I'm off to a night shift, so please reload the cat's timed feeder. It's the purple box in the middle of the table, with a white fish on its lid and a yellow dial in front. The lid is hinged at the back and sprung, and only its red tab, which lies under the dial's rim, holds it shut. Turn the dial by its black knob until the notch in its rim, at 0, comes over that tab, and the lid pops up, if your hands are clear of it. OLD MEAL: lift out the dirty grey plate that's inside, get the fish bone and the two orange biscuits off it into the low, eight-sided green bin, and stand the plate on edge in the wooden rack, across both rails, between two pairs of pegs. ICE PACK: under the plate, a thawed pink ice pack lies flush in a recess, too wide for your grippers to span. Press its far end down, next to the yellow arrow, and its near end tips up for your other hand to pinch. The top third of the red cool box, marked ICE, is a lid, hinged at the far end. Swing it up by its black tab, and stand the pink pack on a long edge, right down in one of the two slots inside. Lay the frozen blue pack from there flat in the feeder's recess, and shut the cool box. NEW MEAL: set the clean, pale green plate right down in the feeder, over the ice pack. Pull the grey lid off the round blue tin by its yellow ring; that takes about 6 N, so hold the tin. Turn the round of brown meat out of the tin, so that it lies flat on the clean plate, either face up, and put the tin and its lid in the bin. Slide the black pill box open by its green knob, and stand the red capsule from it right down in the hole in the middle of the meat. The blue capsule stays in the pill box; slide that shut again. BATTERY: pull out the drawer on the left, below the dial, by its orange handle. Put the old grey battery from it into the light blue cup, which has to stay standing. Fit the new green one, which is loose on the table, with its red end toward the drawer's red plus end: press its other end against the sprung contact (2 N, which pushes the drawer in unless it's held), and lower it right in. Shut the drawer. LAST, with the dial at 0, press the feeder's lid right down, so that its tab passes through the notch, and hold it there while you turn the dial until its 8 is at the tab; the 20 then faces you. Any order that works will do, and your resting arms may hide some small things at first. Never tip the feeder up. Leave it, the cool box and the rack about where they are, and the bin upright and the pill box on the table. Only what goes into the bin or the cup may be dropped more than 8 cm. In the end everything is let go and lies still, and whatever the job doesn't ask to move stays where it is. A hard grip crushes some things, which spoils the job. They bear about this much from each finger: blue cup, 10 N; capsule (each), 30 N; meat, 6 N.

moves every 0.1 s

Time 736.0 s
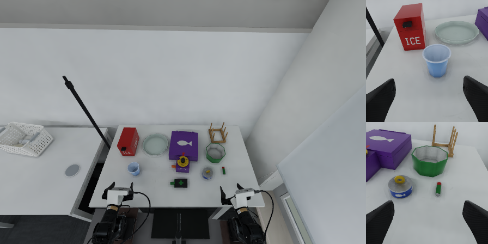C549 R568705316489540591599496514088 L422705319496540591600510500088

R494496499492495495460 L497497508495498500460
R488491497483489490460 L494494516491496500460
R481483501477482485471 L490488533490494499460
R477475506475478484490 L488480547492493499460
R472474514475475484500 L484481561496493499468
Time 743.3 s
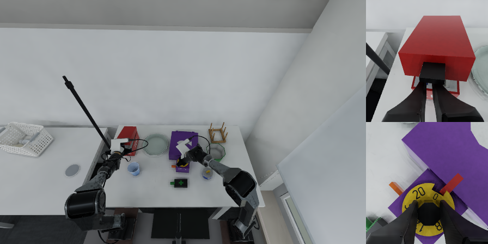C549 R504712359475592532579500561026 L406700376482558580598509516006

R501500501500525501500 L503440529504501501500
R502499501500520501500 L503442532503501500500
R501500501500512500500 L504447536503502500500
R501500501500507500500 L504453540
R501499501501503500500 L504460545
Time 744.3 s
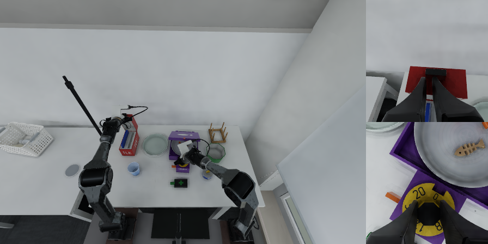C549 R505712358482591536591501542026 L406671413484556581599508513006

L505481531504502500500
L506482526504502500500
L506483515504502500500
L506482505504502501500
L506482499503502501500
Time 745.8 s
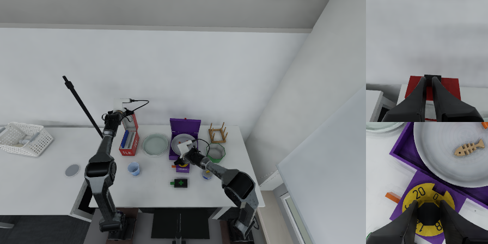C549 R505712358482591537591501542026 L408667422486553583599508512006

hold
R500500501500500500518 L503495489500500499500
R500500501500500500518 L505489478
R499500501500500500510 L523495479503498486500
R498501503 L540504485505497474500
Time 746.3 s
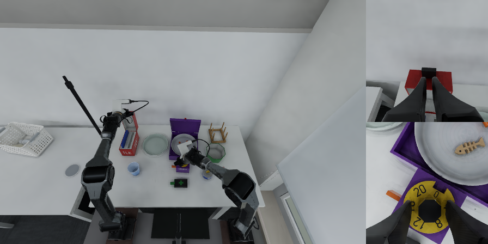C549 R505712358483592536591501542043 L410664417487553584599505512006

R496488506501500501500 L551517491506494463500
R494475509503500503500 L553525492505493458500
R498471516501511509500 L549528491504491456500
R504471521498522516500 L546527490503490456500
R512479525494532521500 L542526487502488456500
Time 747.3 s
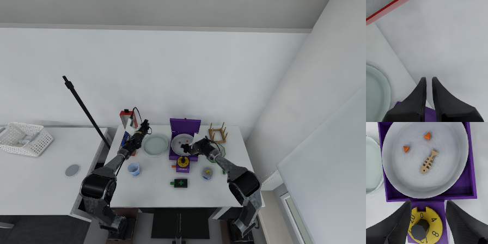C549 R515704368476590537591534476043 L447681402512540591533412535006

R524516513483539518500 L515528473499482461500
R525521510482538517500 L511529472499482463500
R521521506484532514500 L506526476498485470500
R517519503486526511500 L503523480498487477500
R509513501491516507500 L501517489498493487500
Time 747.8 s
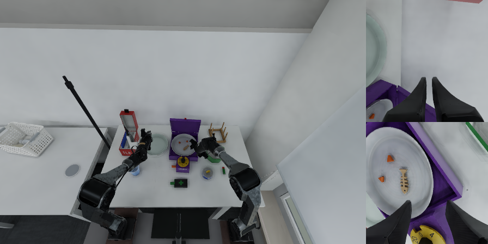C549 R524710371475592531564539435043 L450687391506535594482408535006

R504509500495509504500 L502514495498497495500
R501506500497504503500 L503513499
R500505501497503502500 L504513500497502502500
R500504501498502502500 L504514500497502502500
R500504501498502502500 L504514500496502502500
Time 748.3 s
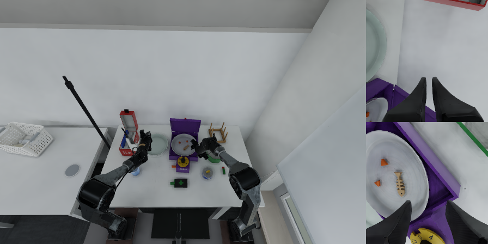C549 R524711371475592529561539431043 L450687390504534594477409534006

R500502501 L503514500497502502500
R499502501 L503512500497502502500
L503509500497502502500
L502505500
L501502500
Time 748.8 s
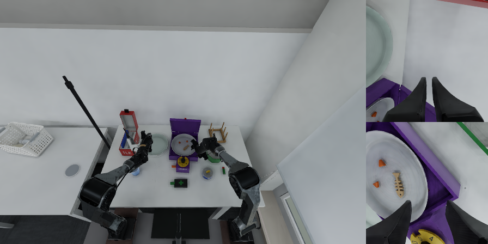C549 R524712371474592528559538429043 L451690390505537593480409537006

hold
hold
hold
hold
hold
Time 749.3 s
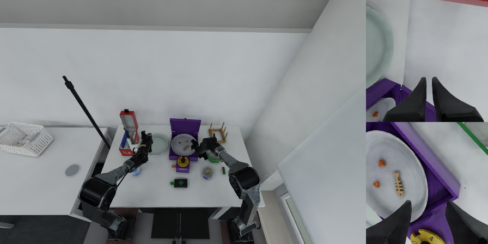C549 R524712371474592528560538429043 L451690390506537593481409537006

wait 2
R498507505501500500495
R496516509501500500495
R495521510501500500492
R494521510501500500492
R493517508501500501492
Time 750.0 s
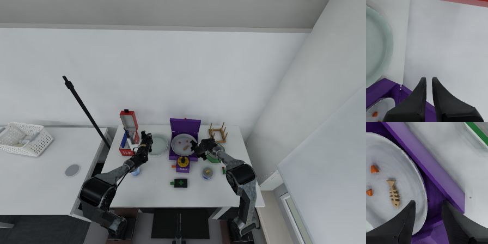C549 R524719373475592528559538429031 L451690390506537593480409537006

R493515507501500501492
R493508504501500501492
R495502502501499500492
R496499500501499500494
R496497500
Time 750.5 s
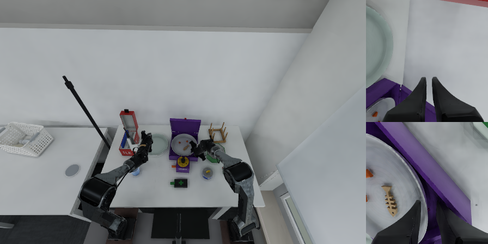C549 R523723375474592528559538429018 L451690390506537593480409537006

R496497500
R497498500
R497498499
R498498500
hold
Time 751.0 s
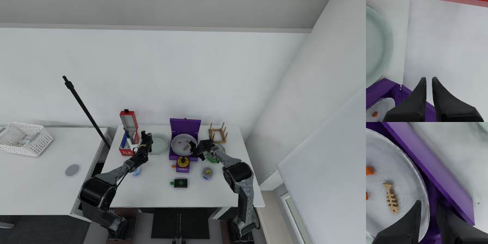C549 R522722375474592528559539429018 L451690390506537593480409537006

hold
R501499500501501500481
R501499500501500500482
R501499500500500500495
hold
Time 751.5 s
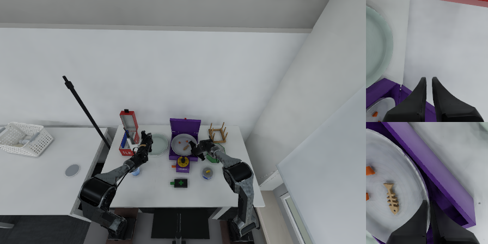C549 R522722375474592529559539429002 L451690390506537593480409537006

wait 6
R500491501501500500498
R499483503
R500475501502500501498
R501469500503501502498
R505467492502501502498
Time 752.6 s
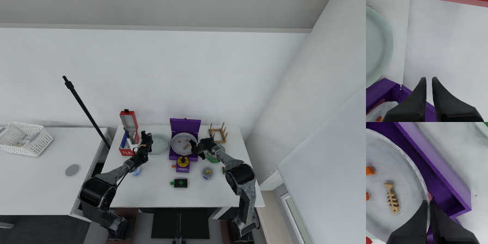C549 R522716373473592529560540430002 L451690390506537593480409537006

R510468484
R512474482
R512482482499502500498
R508492489
R504499495
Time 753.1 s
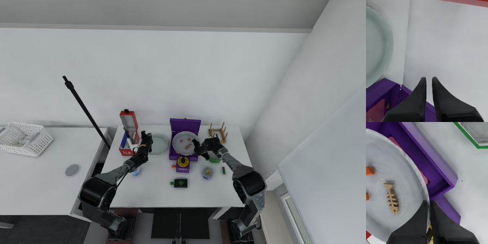C549 R525706367473591530560541431002 L451690390506537593480409537006

R502502500
R502503501
R501503501
R501503501
R501503501
R501503501
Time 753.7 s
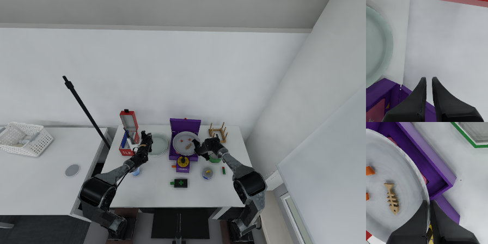C549 R525706367473591530559540430002 L451690390506537593480409537006

R501502501
R500502501
hold
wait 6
R515500498499500499498
R531501496498500498498
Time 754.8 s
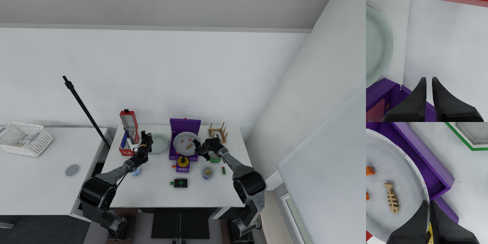C549 R528707367474592529559539429002 L451690390506537593480409537006

R546500491
R552497487498499499498
R553495486498499499498
R553495487499500499498
R553493493500501497498
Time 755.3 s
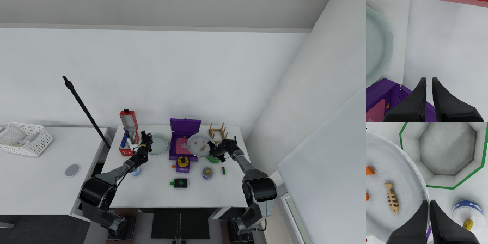C549 R551706364478593530559537428002 L451690390506537593480409537006

R553491498502503495498
R552489503502504493498
R553489504503504492498
R554489504503504491498
R554486504503504490498
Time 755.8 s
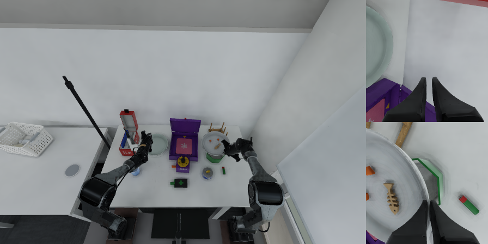C549 R574703366490593535557534425002 L451690390506537593480409537006

R545486503503503492498
R536487501502502493498
R520491500501501496498
R508493500
R502494500
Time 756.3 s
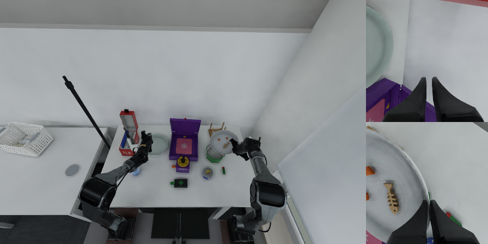C549 R585701366497593537556532424002 L451690390506537593480409537006

R500495501
R500495501
R500495501
R500496500
R500497500
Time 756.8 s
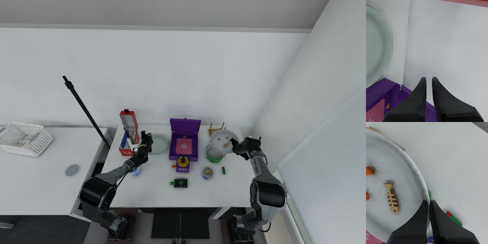C549 R585700366497593537557532424002 L451690390506537593480409537006

hold
hold
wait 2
R513494510502493494498
R525488520504486488498
R534482531506477481498
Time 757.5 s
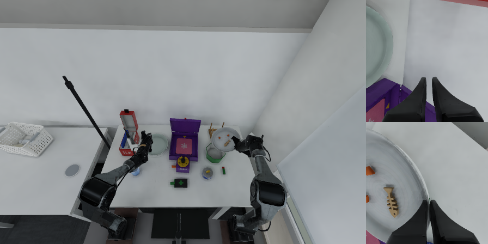C549 R590696371501591541566530431002 L451690390506537593480409537006

R536480536506472477498
R524477538507469475498
R513474539508467473498
R500475537509466473498
R491475536511466472498
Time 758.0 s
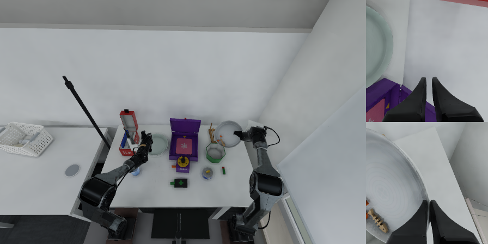C549 R598687385510585551595506471002 L451690390506537593480409537006

R482476533513466472498
R477475531514466472498
R473474527515467471498
R470473522515467471498
R467471515516468470498
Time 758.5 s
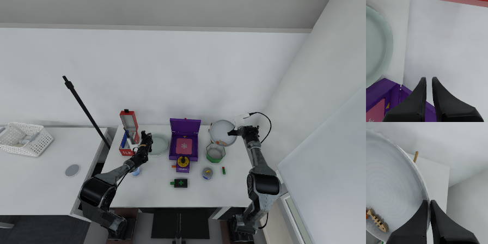C549 R588680395511573567594470518002 L451690390506537593480409537006

R465469511518469470498
R463467506520470470498
R462466502521470470498
R462466496522472469498
R461466491524473469498
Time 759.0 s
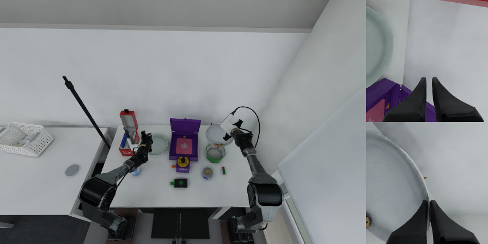C549 R576672395505558582561434543002 L451690390506537593480409537006

R464471479530478473498
R468475468536480476498
R478484460537487485498
R485490456537492492498
R492491463531496499498
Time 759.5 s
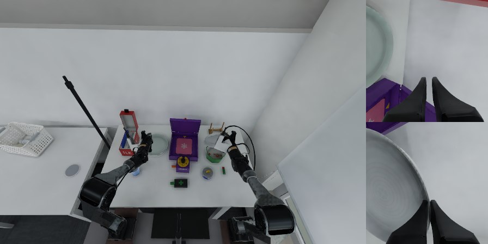C549 R565671378494522597525406523002 L451690390506537593480409537006

R496490469526498503498
R498486483518499504498
R498485493513499504498
R498485500509500503498
R498488501507500503498
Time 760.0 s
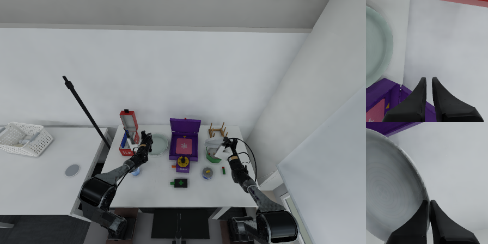C549 R564670372493509599525404511002 L451690390506537593480409537006

R498489501507500503498
R498489501507500503498
R498491501506500503498
R499494501504500502498
R499498501
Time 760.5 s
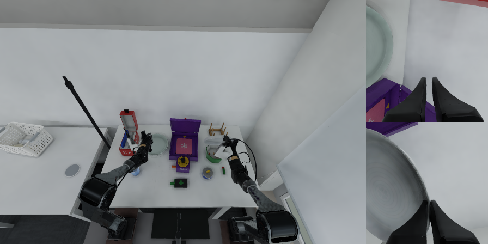C549 R564667372493503600526404505002 L451690390506537593480409537006

hold
hold
hold
hold
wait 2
R501487515498500495498
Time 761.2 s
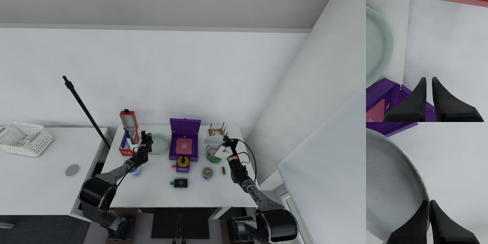C549 R564667372493503600527404505002 L451690390506537593480409537006

R502475529495501490498
R506461546491502484498
R509454555488502478498
R511457561487502476498
R512461562487501475498
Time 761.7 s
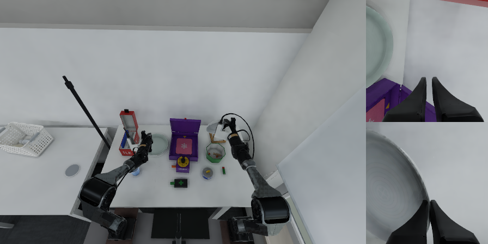C549 R565653395496517598506402517002 L451690390506537593480409537006

R511480559485499477498
R511494555484498478498
R508508536485498484498
R506514519487499490498
R506503503493500494498
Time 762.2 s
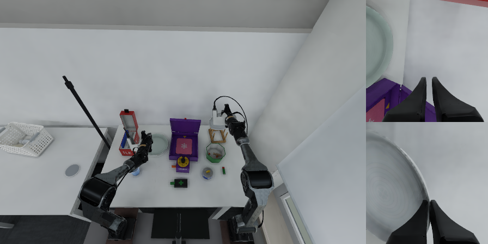C549 R566660415498540592486409539002 L451690390506537593480409537006

R505489496498500495498
R505479493502500496498
R505475492503500497498
R504476492503500497498
R504477492503500497498
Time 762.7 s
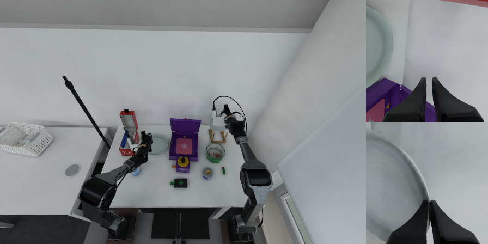C549 R566661416499542591485410542002 L451690390506537593480409537006

R504479492503500498498
R504483494503500498498
R503490497
R501498499
hold
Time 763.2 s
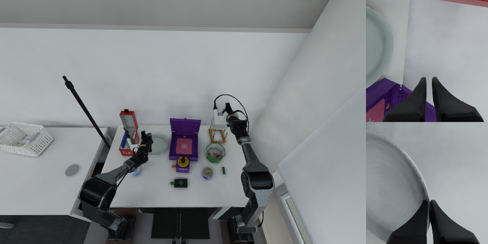C549 R567655414499540592483409539002 L451690390506537593480409537006

hold
R500502500
R500502500
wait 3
R500516502499500502498
R500530504499501503498
R500542504499501504498
R500548505499501505498
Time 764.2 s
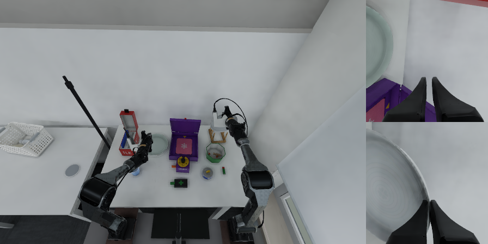C549 R567664414499541591484410540002 L451690390506537593480409537006

R499551505500501504498
R500551504500501503498
R500543503
R499535502
R499527502
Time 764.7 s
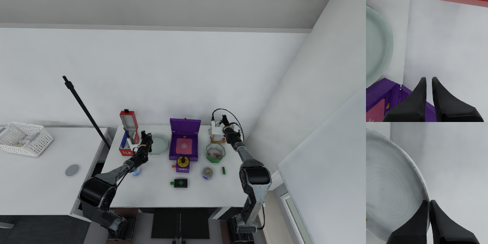C549 R568681414499542591486410541002 L451690390506537593480409537006

R498522502
R498515502
R497509502
R497505501
R497503501
